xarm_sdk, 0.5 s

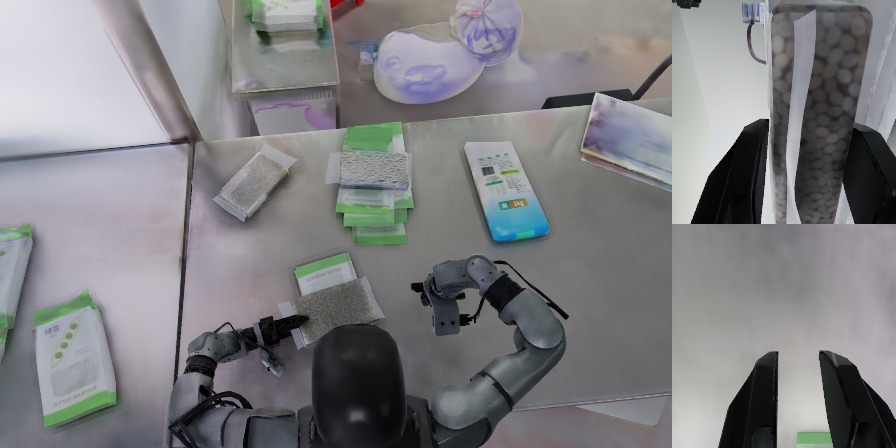R 255 -171 85, 5 3 -100, -1 100 3, 19. L 231 108 57, 29 -95 -15, -5 14 -99, 31. Camera -17 29 1001, 46 0 -89, -5 -100 -2
right.set_servo_cartesian([255.4, -170.5, 85.4, 178.3, 2.7, -179.6])
right.set_gripper_position(201)
left.set_servo_cartesian([231.5, 108.0, 56.7, -98.4, -0.2, -163.2])
left.set_gripper_position(327)

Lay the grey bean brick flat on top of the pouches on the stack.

right.set_servo_cartesian([255.3, -170.3, 85.4, 178.3, 2.6, -179.5])
right.set_gripper_position(207)
left.set_servo_cartesian([231.6, 107.6, 50.0, -98.2, -0.1, -163.1])
left.set_gripper_position(0)
